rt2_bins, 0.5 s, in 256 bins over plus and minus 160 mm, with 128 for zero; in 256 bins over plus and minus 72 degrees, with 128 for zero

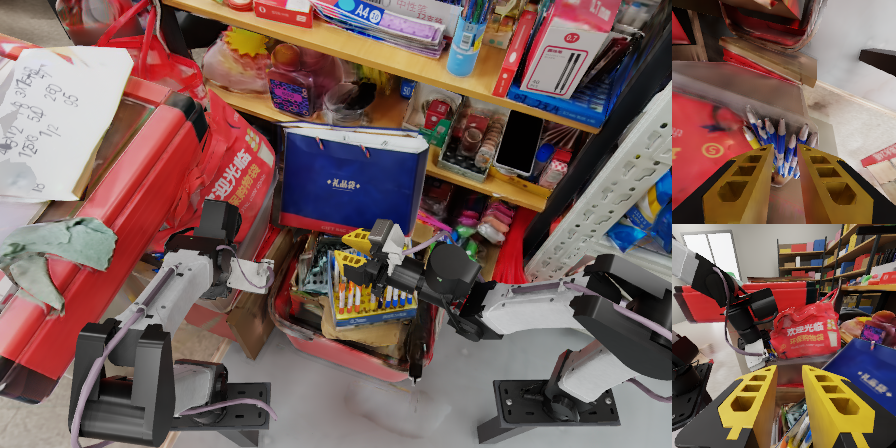R 218 68 200, 44 90 -2, 90 -44 -1, 24. L 233 312 55, 28 16 -95, -96 11 -26, 22. Camera -158 87 959, 49 0 -87, -1 -100 0

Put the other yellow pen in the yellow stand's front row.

0 128 128 128 128 128 128 190 128 134 130 128 126 133 221
